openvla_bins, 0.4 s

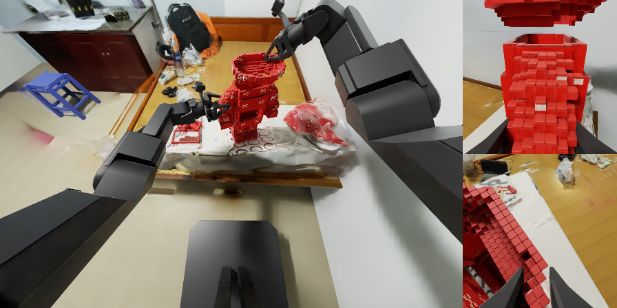R 134 -355 498, -61 5 79, 48 -78 41, 23. L -25 -208 556, 93 -32 18, 37 81 -46, 50. Base. Camera 622, 0 -50 -86

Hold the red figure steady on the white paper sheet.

121 127 129 129 127 130 0 128 128 128 128 128 128 106 128 128 128
